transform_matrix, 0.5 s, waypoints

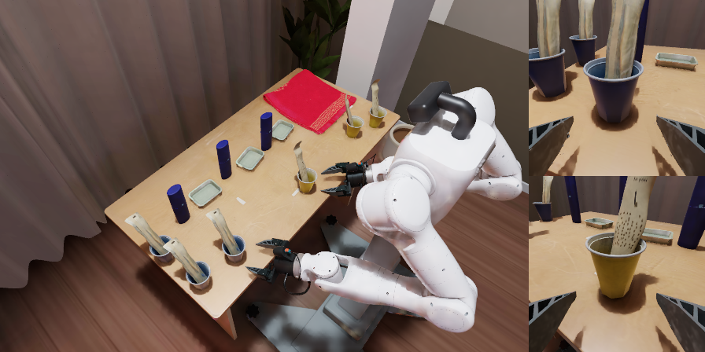R 288 -48 52, 77 53 -35, 56 -83 1, 81. L 283 351 46, 88 30 -35, 32 -95 0, 81. Camera -68 697 1082, 41 -47 -78, -75 -66 0
right matrix: 0.287 0.564 0.774 0.288 0.203 -0.825 0.527 -0.048 0.936 0.006 -0.351 0.052; gripper: 0.081
left matrix: 0.334 0.325 0.885 0.283 0.114 -0.946 0.304 0.351 0.936 -0.001 -0.353 0.046; gripper: 0.081

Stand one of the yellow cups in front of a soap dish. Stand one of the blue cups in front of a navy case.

right matrix: 0.282 0.564 0.776 0.349 0.199 -0.826 0.528 -0.005 0.938 0.005 -0.345 0.046
left matrix: 0.323 0.332 0.886 0.352 0.116 -0.943 0.311 0.378 0.939 0.003 -0.343 0.040
